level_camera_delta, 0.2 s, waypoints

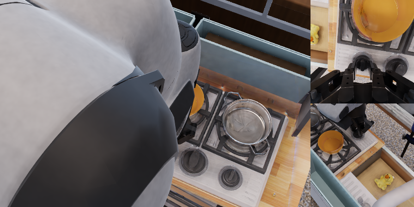R 7 822 311, -5 100 -8, 97 3 -26, 24. Camera 859, 0 90 43, 100 0 0

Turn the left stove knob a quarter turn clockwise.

R500500500500500500501
